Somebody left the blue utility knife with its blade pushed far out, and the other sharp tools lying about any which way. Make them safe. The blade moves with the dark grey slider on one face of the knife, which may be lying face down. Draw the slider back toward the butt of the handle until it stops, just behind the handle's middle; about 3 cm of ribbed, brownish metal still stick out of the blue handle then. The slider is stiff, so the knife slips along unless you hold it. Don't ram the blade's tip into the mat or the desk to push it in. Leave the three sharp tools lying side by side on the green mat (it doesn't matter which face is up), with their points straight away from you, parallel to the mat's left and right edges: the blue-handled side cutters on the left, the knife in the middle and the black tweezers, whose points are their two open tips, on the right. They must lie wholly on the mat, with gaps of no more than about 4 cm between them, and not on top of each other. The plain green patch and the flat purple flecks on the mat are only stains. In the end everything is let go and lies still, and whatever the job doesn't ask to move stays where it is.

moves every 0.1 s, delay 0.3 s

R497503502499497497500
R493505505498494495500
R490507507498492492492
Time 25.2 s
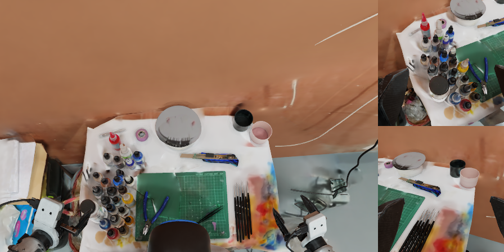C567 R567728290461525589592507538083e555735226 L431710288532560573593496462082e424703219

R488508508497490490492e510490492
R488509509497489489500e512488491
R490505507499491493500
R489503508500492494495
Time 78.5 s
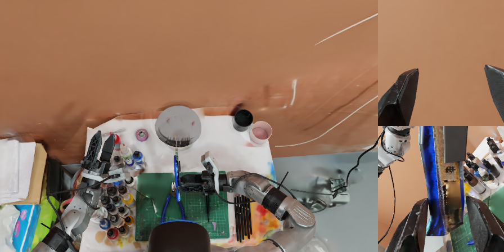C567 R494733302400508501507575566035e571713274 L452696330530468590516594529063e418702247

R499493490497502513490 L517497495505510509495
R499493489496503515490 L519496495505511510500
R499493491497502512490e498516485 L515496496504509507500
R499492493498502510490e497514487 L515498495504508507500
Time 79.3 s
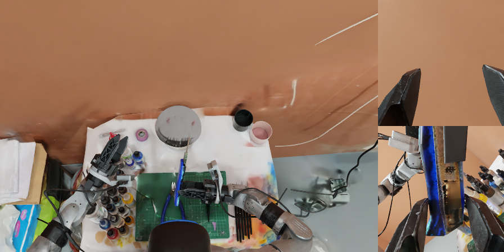C567 R494732299401486510495580559035e571722267 L463696327554469578505594534058e418701250

R498495494500499504490 L514502493503509508500
R498496495500499503490 L516501492505511509500
R498496494500499503490 L512500495504508506500
R499496495e498507493 L511502494503508506500
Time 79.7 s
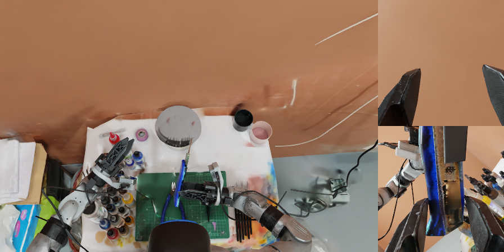C567 R494731299402483512493581559035e571723266 L468698326565473571499593536058e418702251

R499497496e498507493 L512503493504509508500
R499498497 L514503491505511509500
R499499498 L510501493504508506500
L509502493503508506500
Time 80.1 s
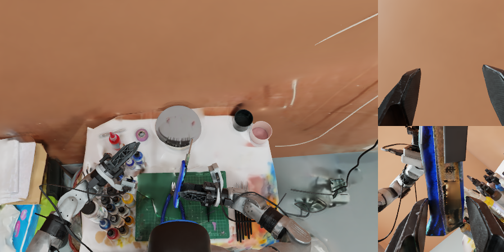C567 R494730298403480511491581559035e570724265 L473701323576478561494592540058e418703253

L511502492504509507500
L512503490505511508500
L509502492504509506500
L508503492504509506500
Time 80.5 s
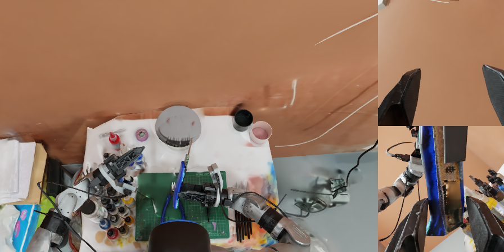C567 R494730297403480511490580559035e570724264 L475703321582484554490590542058e419703255

L509504491504510507500
L510506489505511509500
L507503493504508506500
L506503492504508506500
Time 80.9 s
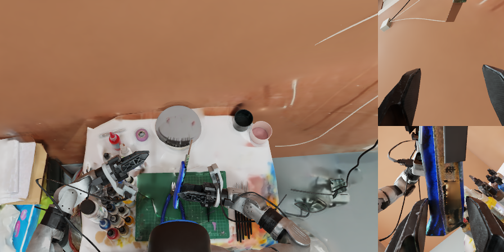C567 R494730297403480511490580559035e570725264 L479707318589490544487588546058e419704257

Re498505496 L506503491504509506500
Re498505496 L507505489505511508500
L506507489505512509500
L505508488505512510500
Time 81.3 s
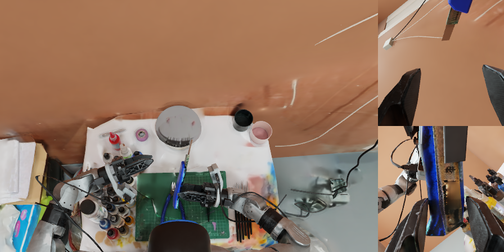C567 R494730297403480511490581558035e570725264 L481711315594499533483584551058e420705260

L504508488505512509500
L503508489504511508500
L503507490504511508500
L502506491504510507500
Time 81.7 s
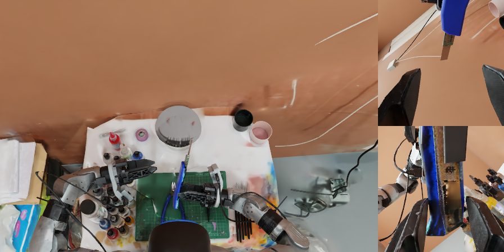C567 R494730297403480511490581558035e570726263 L482715311598510520480580557058e421705263

L502504492504509506500
L502501495503505504500
L503500496503505503500
L504499495504506503500
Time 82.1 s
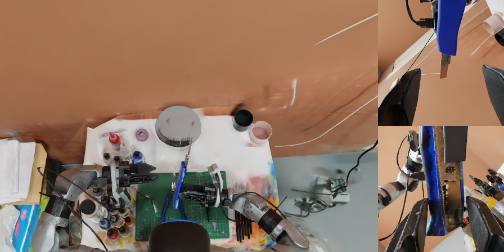C567 R494730297403480511490580559035e570726263 L482719308598518510479577560058e421705264

L504500495504506503500
L503500495504506503500
L504499494503506503500
L504498495503506503500
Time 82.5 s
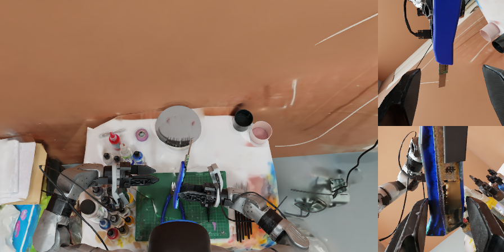C567 R494730297403480511490580559035e569726263 L482721307597523506478575563058e422704265

L504499495503505502500
L504498496503505501500
L506497497503504500500
L507496498503502500500
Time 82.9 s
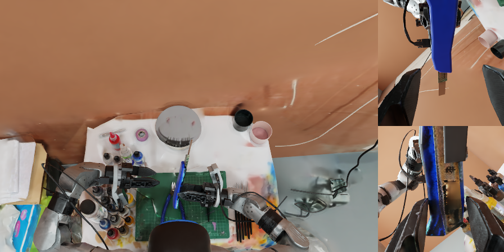C567 R494730297403480511490580559035e569726263 L483723305596528501478573565058e422705266

Re498504497 L508495498
Re498504497 L509494498
L509494499502502498500
L509494499502502498500
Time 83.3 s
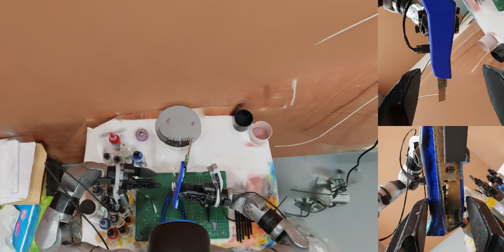C567 R494730297403480511490581558035e569726263 L484725305595530500477572565058e423705267

L508495499
L507494499
L506493499502502499500
L505493499
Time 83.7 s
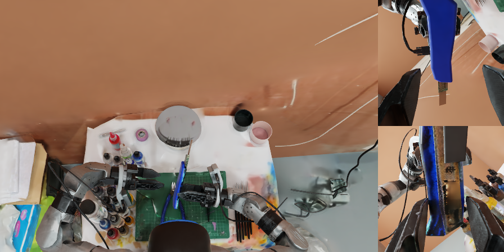C567 R494730297403480511490580559035e569727262 L486725305595530500478572565058e423706268

L504493499
L503493499
L503493499
L503494499
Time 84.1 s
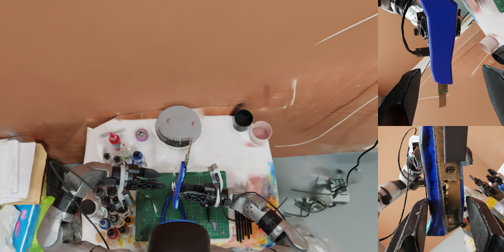C567 R494730297403480511490580559035e569727262 L486725304595530500478572566058e423706268

L502496500
L501497500
hold
hold
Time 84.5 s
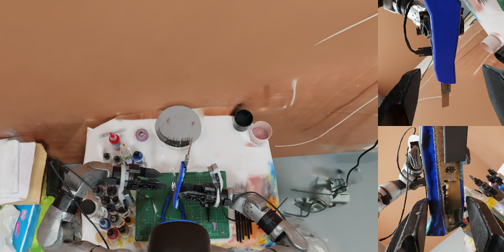C567 R494730297403480511490580559035e569727262 L487724304596529499479572567058e423706268

hold
hold
L509502498499500500494
L516504496498500500494
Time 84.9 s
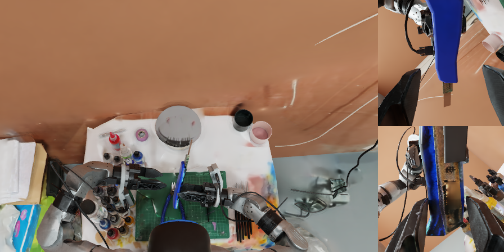C567 R494730297403480511490580559035e569727262 L488724304596529499479571567057e423706269

L516503494
L513504495
L512504496
L511505497498499500500
L508504497
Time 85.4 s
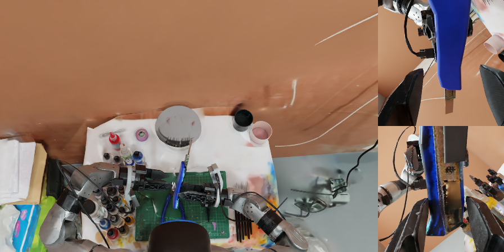C567 R494730297403480511490580559035e569727262 L492724303596529499479572566053e424707270

L507504498
L507504498
L508504498
L508504498
